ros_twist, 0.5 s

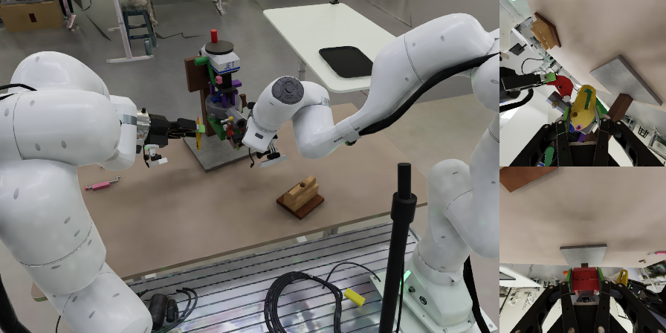R 442 0 157, 55 13 -82, -21 98 2, 55. L 519 131 176, 17 -90 -41, 63 42 -66, 55. Camera -397 231 834, 72 -21 -66, -28 -96 0

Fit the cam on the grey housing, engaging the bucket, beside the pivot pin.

right_twist: {linear: {x: 0.000, y: 0.000, z: 0.000}, angular: {x: 0.00, y: 0.00, z: 0.00}}
right_gripper: {position: 0.015}
left_twist: {linear: {x: -0.051, y: -0.069, z: 0.051}, angular: {x: -0.44, y: 0.17, z: 0.36}}
left_gripper: {position: 0.015}
